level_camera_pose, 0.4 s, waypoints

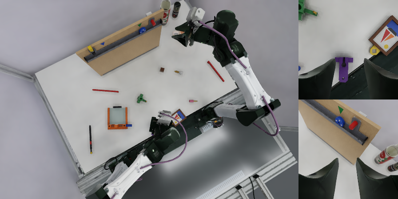R 119 612 367, -89 23 40, 38 -14 91, 32. L 62 847 -27, 11 74 67, 98 2 -17, 54. Camera 958, 1 99 12, 100 -1 0
R530653342411523540538486591032 L516712243511574567598502483054

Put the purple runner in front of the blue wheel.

L508721226511584553598500481054
